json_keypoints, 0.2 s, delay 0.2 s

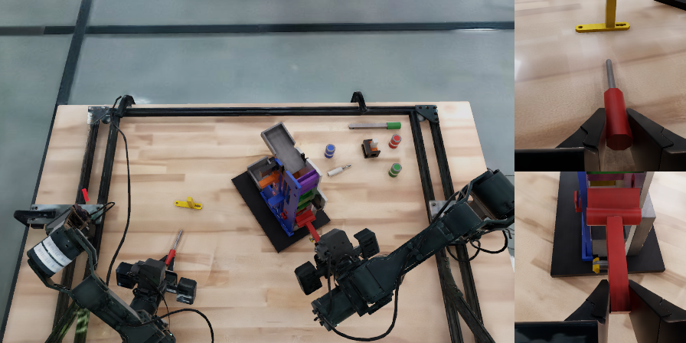R -56 -124 111, 65 35 -68, 48 -88 1, 12. L -67 237 24, 83 -21 -51, -24 -97 0, 14. Camera -310 11 1041, 43 1 -90, 0 -100 -1
{"right": {"points": [-133.3, -165.9, 192.0, -63.4, -110.3, 110.5, -48.1, -138.1, 110.7]}, "left": {"points": [-167.0, 261.8, 86.0, -71.1, 220.5, 24.4, -63.0, 253.0, 24.5]}}

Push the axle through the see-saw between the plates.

{"right": {"points": [-126.9, -163.4, 191.9, -53.8, -113.0, 110.6, -44.2, -130.5, 110.8]}, "left": {"points": [-166.9, 262.1, 86.1, -69.4, 227.3, 24.5, -64.6, 246.7, 24.5]}}
